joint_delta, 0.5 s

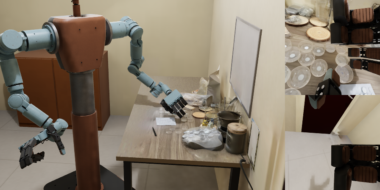R joints 111 -89 31 39 -66 -102 -17, 465 -454 178, 67 23 -70, -21 97 11, 144, tips -79 -43 124, -125 -203 92, -101 -217 86, -14 -82 62, 5 -92 53. L joints -64 -70 -119 59 -134 -72 -11, 327 517 39, 20 50 -84, 98 -18 13, 36, tips -71 76 105, -76 126 112, -51 130 109, -12 82 61, 8 91 52. Torso joints 245. Base. Head 49 46. Camera 1498 -897 840, -69 64 -34, 68 73 0

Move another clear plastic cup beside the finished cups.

R500500500500500500500499t500500500i500499499 L475502512438496478540514t499499501i500501500m497507502r500500500l500500501 B500500500 E499500
